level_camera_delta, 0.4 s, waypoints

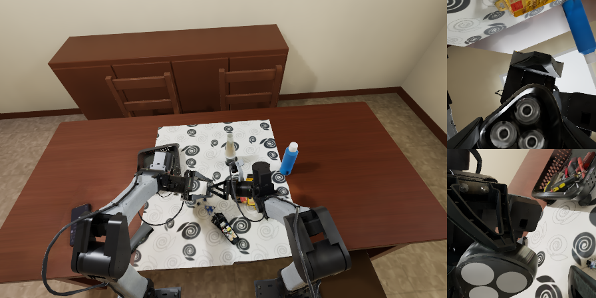R -51 705 382, -97 18 16, 24 81 54, 78. L -76 697 374, 93 37 3, 10 -33 94, 54. Camera 876, -2 78 62, 100 3 0

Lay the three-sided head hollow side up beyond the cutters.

R560473490507512493503 L481506510504499523494
